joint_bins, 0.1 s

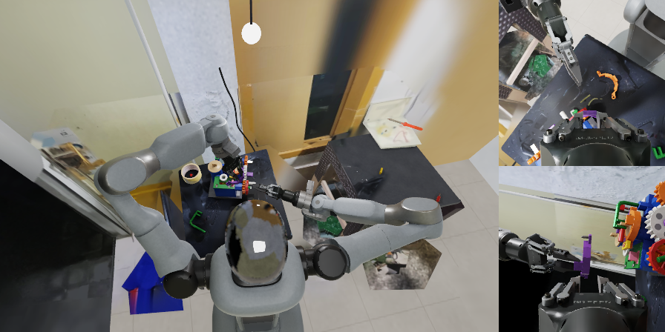R joints -139 -17 65 128 143 -1 -34, 369 -34 239, 41 91 0, 18 -8 -98, 28. L joints 104 67 -72 -96 -62 -7 67, 400 28 267, -12 -27 -96, -68 72 -12, 21. Camera -173 16 1247, 54 -3 -84, -8 -100 -2

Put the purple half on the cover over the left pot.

128 128 128 128 128 128 128 70 130 127 131 134 127 129 130 13
